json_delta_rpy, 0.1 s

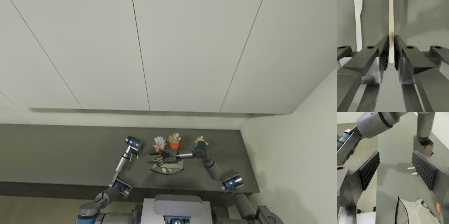R 384 176 330, 9 88 -46, 99 -11 -2, 54. L 540 342 50, 16 2 -99, 10 -99 0, 7. Camera -41 18 1283, 67 4 -74, 5 -100 -1

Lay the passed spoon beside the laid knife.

{"right": {"grip": 0.59}, "left": {"position": {"x": 0.0, "y": -0.4, "z": -6.2}, "grip": 0.00}}
